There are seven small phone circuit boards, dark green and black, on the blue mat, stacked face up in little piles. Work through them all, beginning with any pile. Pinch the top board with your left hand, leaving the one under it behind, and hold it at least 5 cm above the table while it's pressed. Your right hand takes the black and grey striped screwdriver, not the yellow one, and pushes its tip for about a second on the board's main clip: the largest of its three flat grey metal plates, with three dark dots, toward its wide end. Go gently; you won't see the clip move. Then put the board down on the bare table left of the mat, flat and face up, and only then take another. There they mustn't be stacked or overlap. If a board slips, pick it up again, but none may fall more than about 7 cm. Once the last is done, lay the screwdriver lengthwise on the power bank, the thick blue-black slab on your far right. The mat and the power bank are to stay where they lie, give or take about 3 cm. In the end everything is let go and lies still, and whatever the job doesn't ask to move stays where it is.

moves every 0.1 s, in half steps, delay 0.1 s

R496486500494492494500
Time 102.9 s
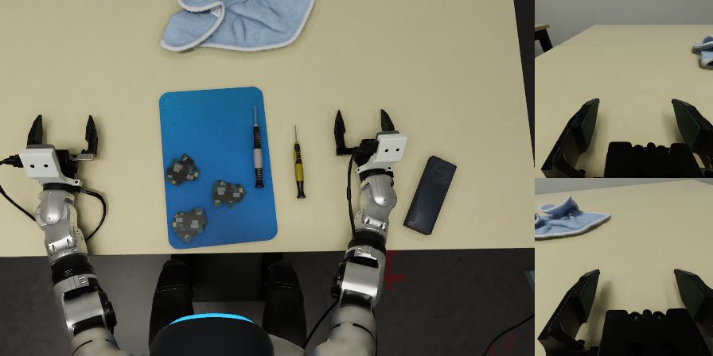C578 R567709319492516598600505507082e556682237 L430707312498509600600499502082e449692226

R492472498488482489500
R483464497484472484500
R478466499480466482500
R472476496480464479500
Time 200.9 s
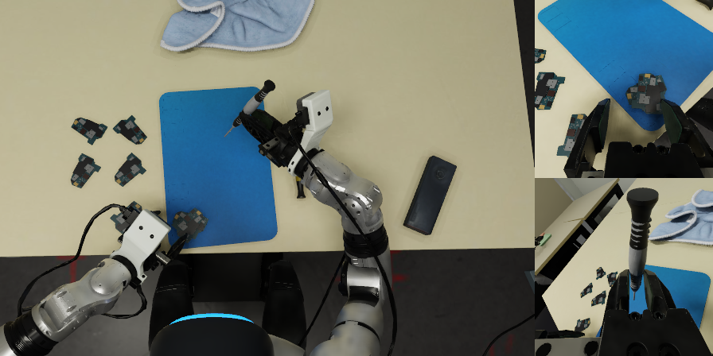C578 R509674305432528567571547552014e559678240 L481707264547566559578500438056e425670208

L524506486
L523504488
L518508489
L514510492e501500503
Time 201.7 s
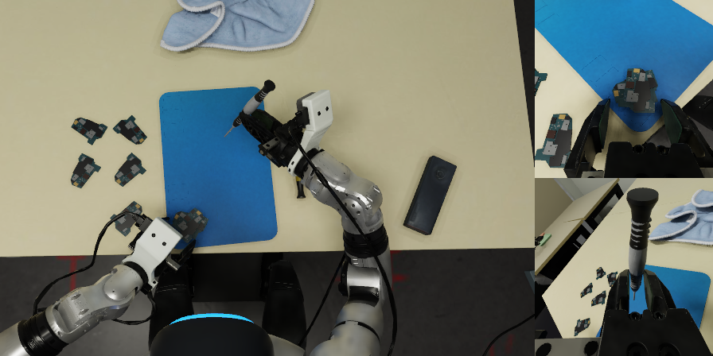C578 R509674305432528567571547552014e559678240 L484711262547567558578500437056e426673209

L508494498
L508494498
L508496498
L506496497
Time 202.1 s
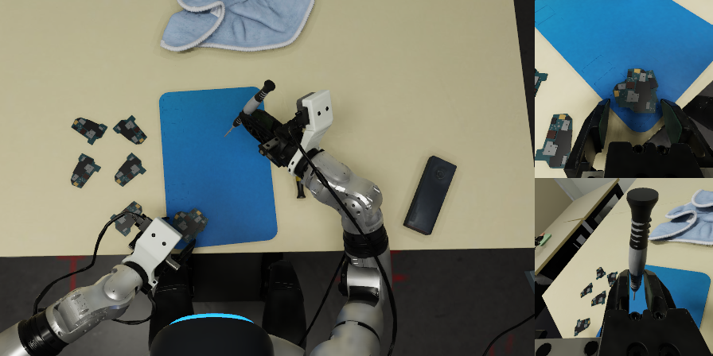C578 R509674305432528567571547552014e559678240 L484711262547567558578500437056e426673209

L505496499
L504496498
hold
hold
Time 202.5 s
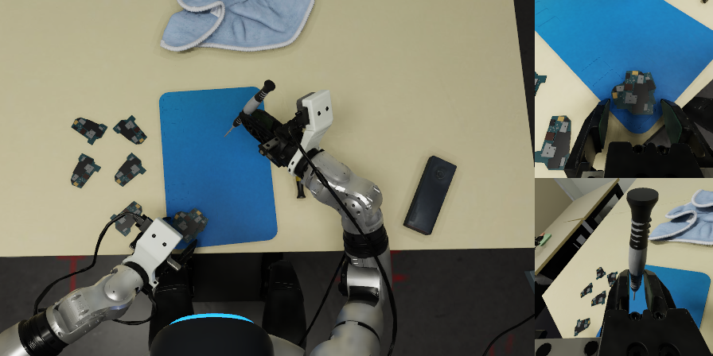C578 R509674305432528567571547552014e559678240 L484711262548566559578500437056e426673209

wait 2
L500502500500508500500
L500502500500514500500
L495504504502516501500
L495506504502514501500
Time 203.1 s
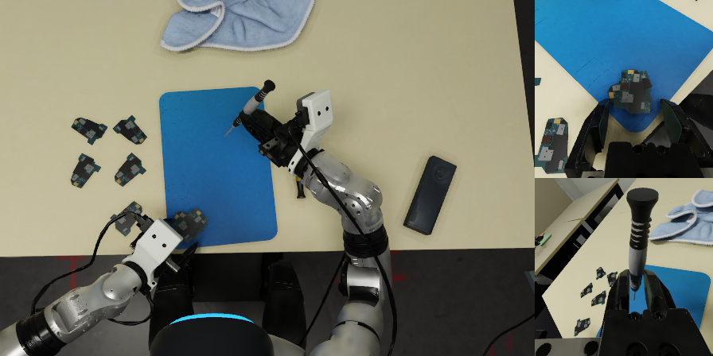C578 R509674305432528567571547552014e559678240 L485711261551566556575499434056e426672209

L496508507502508501500
L497512505
L498514503500500500493
L499512502500500500493
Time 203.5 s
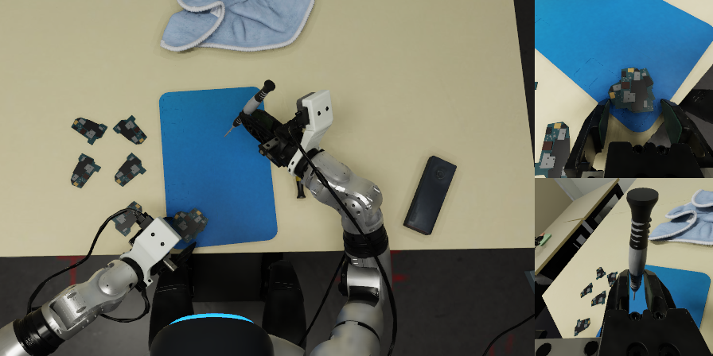C578 R509674305432528567571547552014e559678240 L485712261554566553571499429055e425671209

L499508502500500500492
L497504501499500502495
hold
hold
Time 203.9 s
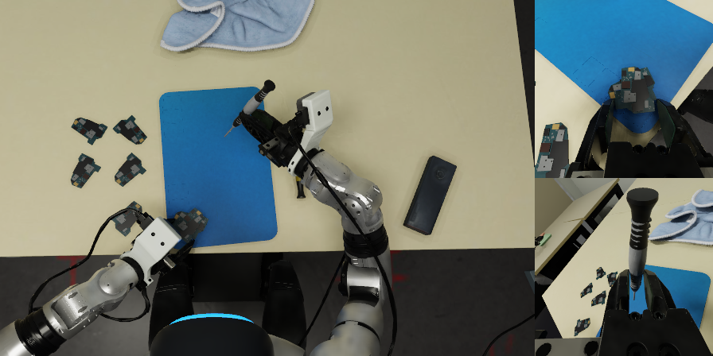C578 R509674305432528567571547552014e559678240 L485713261554565553570499429047e426671209

hold
hold
L499502502500498500483
L500502500500498500483
L500502500500498500486
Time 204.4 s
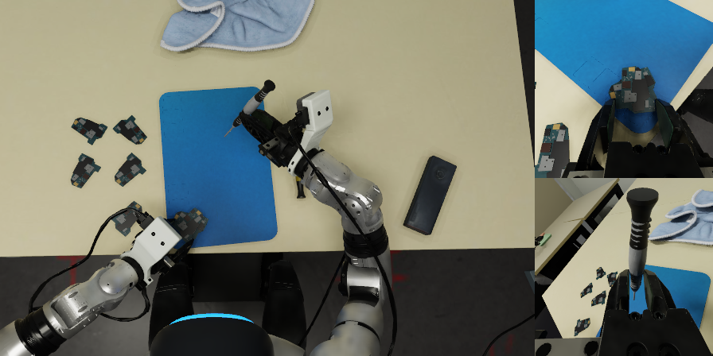C578 R509674305432528567571547552014e559678240 L484713262554566553570499429044e426671209

L498502499500500500486
L498502499500500500486
hold
hold
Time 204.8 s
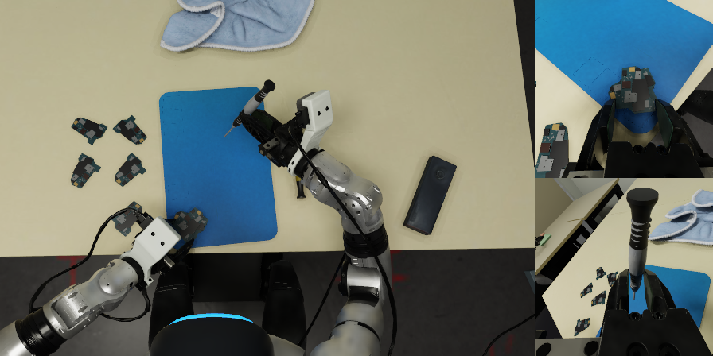C578 R509674305432528567571547552014e558678240 L485713262554565553571499429044e426672209

R473502507 L500488507
R447504516 L501474514
R440516507 L508462539500504500490
R453528494 L514456561501506498490
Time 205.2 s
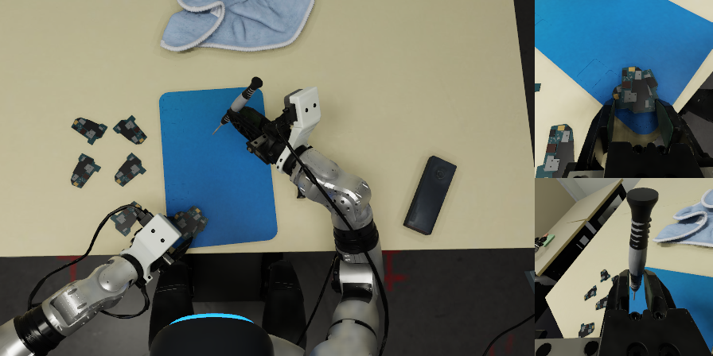C578 R503674306430527566570548553014e555679242 L484711263553566553570500429044e426671211

R468524488 L511468557498506499490
R480512491 L510484554494506499490
R493504496 L511486562494508499490
R499504497 L512484567497510498490
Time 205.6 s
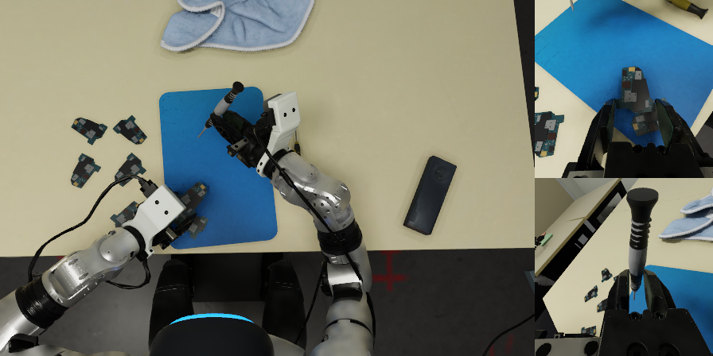C578 R498677305431528567570548552014e552681242 L487705274556566551567501426044e428672221

R499504497 L508488567497508501490
R499504497 L506488566500508500490
R499504497 L506486561500506500490
L502488552500504500490
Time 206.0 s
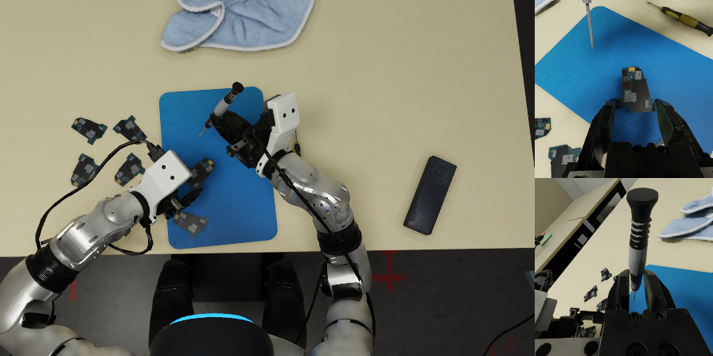C578 R498677305431528567571548552014e552681241 L489704285559566546563499422044e432672231

L503488534
L502486529503502499490
L504480530505504499490
L506476533506504497490
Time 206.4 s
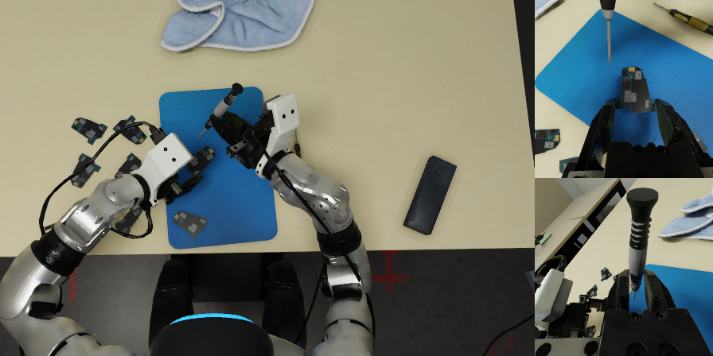C578 R498677305431528567571548552014e552681241 L489704290559568544561498421044e435671235

L506476529506504497490
L507476527506502497490
L507476527506502497490
L507474527506502497490
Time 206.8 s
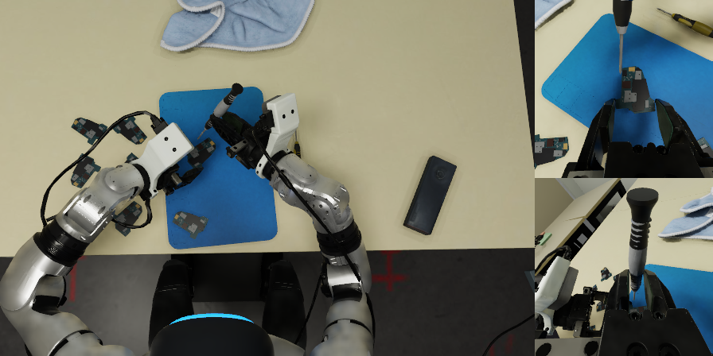C578 R498677305431528567571548552014e552681241 L489703293560568543560498420044e436670238

L507476525506502497490
L506478517506502497490
L506478513506502497490
L505478512506502497490
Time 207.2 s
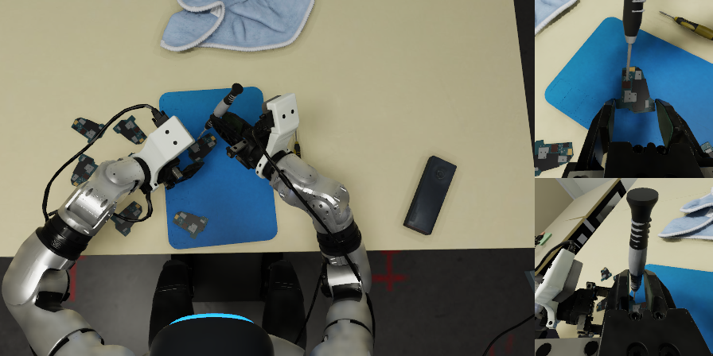C578 R498677305431528567571548552014e552681241 L490703295560568542560497420044e437669240

L505478512506502497490
L505478512506500497490
L504482509
L503488506
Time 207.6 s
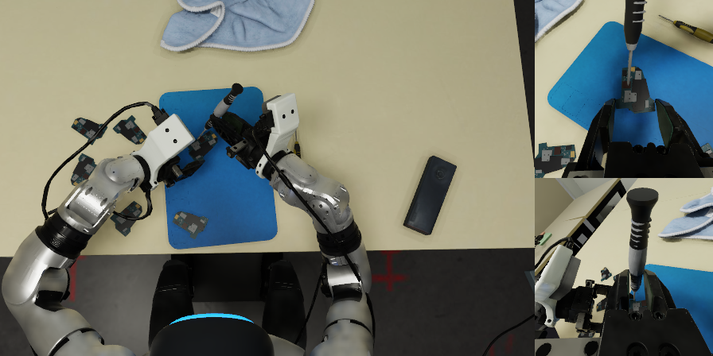C578 R498677305431528567571548552014e552681241 L490701296561567543559498419044e438669240

L503492502
L502496501
hold
hold
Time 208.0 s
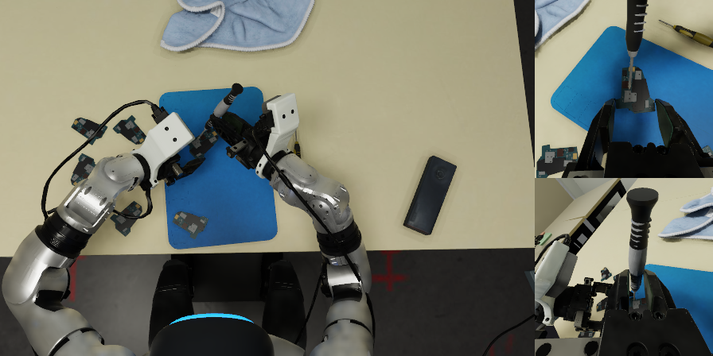C578 R498677305431528567571548552014e552681241 L490700297561566543559499419044e438669240

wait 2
R499508497
R499512497
R498516496
R498510496
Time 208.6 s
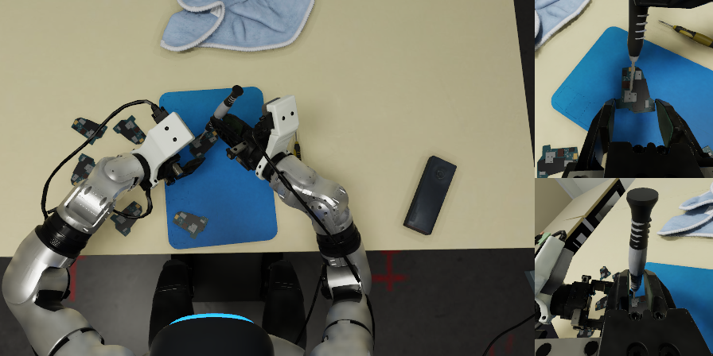C578 R498679305432529567571548552014e552682240 L490700297561566544559499419044e438669240

R498510496
R498510499
R498512499
R500512500
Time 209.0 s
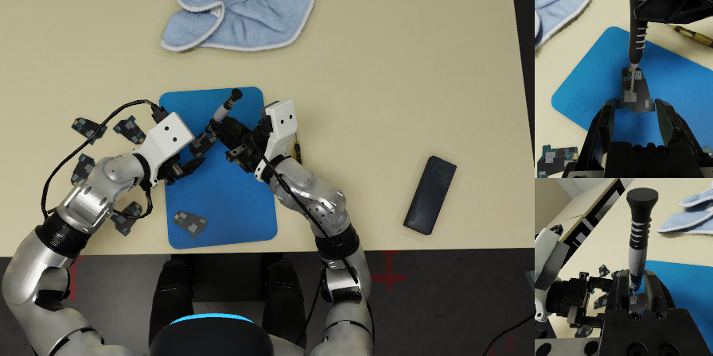C578 R498681304431528567571547552014e552682239 L490700297561566544559499419044e438669240

R502510501
R502508501
R502508501
R502508501
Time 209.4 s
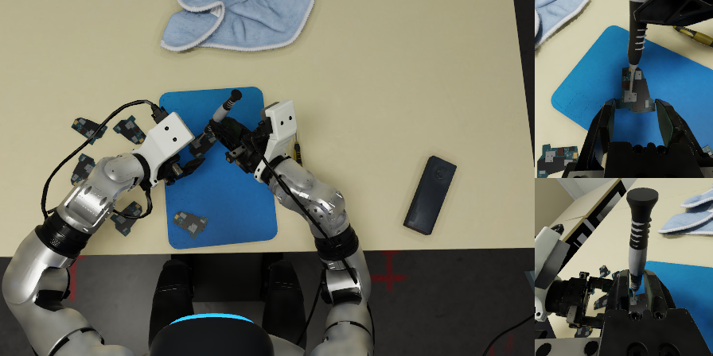C578 R498681304431527567570548553014e552683239 L490700297561566543559499419044e438669240

R502508501
R502508501
R500506500
R500506500
R501506498
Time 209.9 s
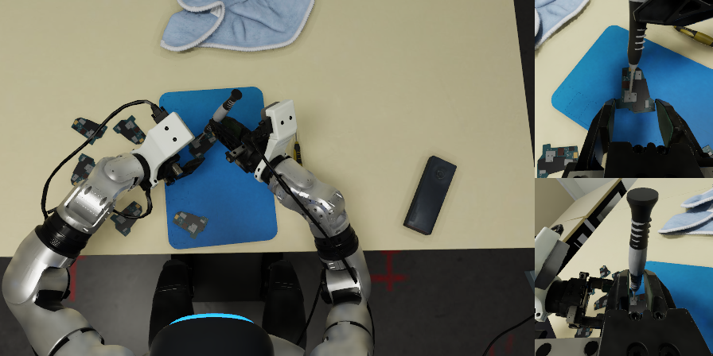C578 R498681304431527567570548553014e552683239 L490700297561566544559499419044e438669240

R501504498
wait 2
R505482503
R510460506
R537454512 L479498488500494500490
R559452518 L457502475499488502490
R555458509505498507490 L438506460499482502490
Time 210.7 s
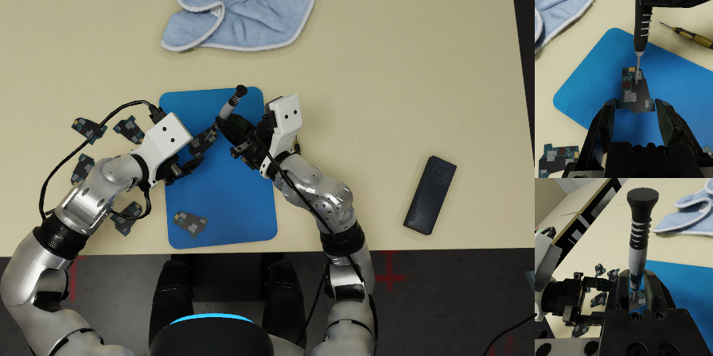C578 R502679306433532567573545551014e553680241 L488699296561565545560499420044e436669238

R539464497504498509490 L435506453499480502490
R523468488506496510490 L436500454500480500490
R512470491507496508490 L437496457501482498490
R505472496507498508490 L436498459501482498490
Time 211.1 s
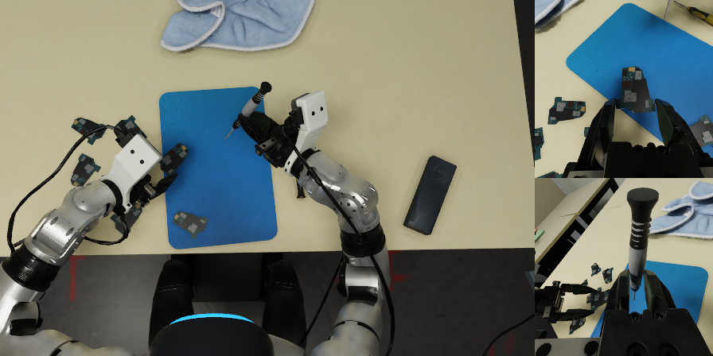C578 R509678305433532567573546551014e558678240 L476701288554566552570499428044e428667227

R498474499505498507490 L434500458501480498490
R500476500505498507490 L436500459503480499490
R497478501505498507490 L435500460503480499490
R499476502507500508490 L435496465505480499490
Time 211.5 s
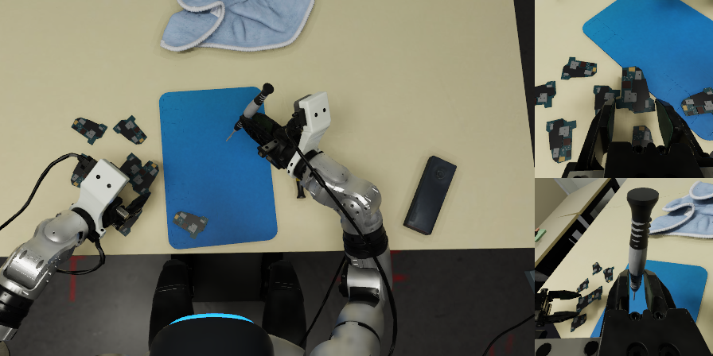C578 R510677305432532566572546551014e559678240 L464703280547567557578498437044e423661214

R498480503506500506490 L434496467505480499490
R497486501 L434494471507480500490
R498494499 L435492477511480502490e505510436
L432502475510482503490e508522433
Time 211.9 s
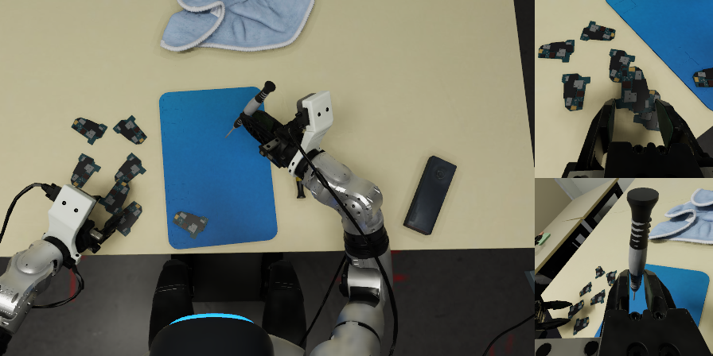C578 R510675305432529567571547552014e559678240 L453705272540567563586496449044e422654203

L431518467503484506490
L438530464496486507490
L449528468496488507490
L463534472495492504490
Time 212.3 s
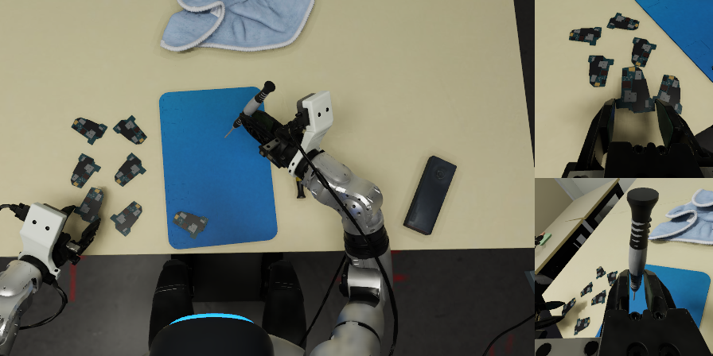C578 R510674305431528567571547552014e559678240 L443705268534563570591498458044e424658194

L473536475494496503490
L479540476492500502490
L482540476491500504490
L483538477491500504490
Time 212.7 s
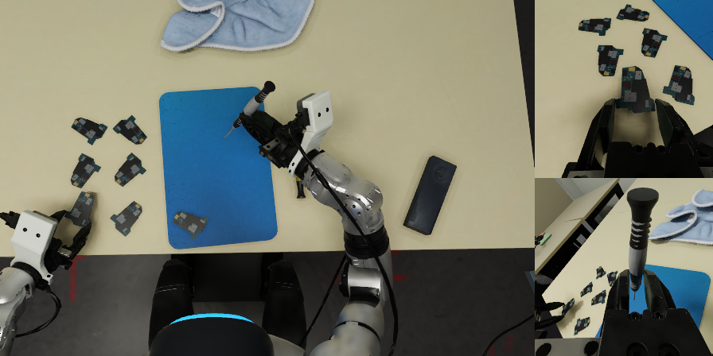C578 R510674305431528567571547553014e559678240 L439708267532562571591499459044e424659192

L488532477492500502490
L491532479490500501490
L493534480490500501490
L495534481489498503490
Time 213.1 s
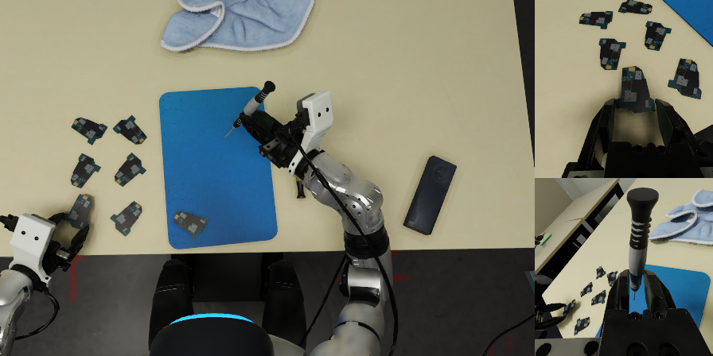C578 R510674305431528567571547553014e559678240 L438710266532562571591500459044e425661192

L495532481491498504490
L495528481492498502490
L495524481492500502490
L495520481490500501490
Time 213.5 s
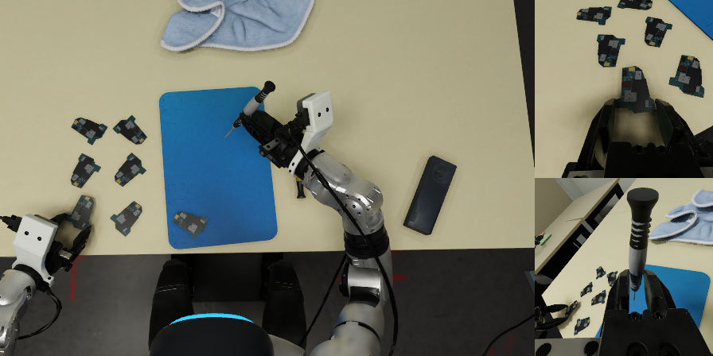C578 R510674305431528567571547553014e559678240 L438712266532562571591500459044e425662192

L497520482490500501490
L497518482490500501490
L497518482491500504490
L497516485492500502490
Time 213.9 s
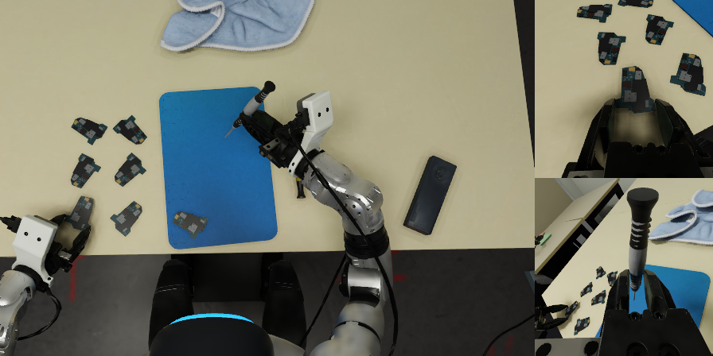C578 R510674305431528567571547553014e559678240 L437713265532563571591499460044e425662192

L498510492
L500504496
hold
hold
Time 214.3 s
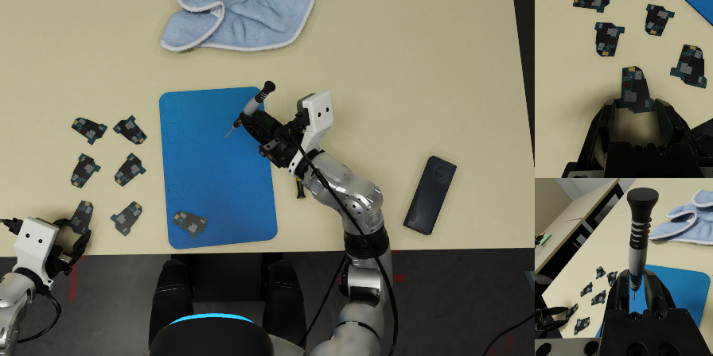C578 R510674305431528567571547553014e559678240 L437715264531565569591499459044e425662192

hold
L498500499500500500514
L500500500500500500513
L499500502500500500510
hold
